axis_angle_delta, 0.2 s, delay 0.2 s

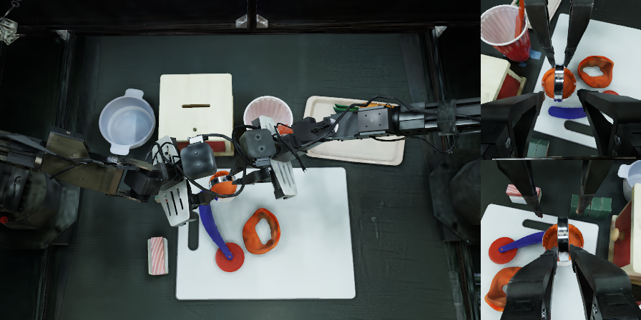R 12 38 146, -21 77 -60, 97 26 0, 12. L -4 89 155, 16 -62 -77, -97 -25 0, 39. Camera -238 29 991, 32 0 -95, -1 -100 0

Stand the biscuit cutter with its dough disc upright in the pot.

right position: 0.0 0.0 0.0; rotation: -0.31 -0.74 0.60 0.2; gripper: 0.0
left position: 0.2 -0.2 -1.0; rotation: 0.82 -0.09 0.56 0.7; gripper: 3.1
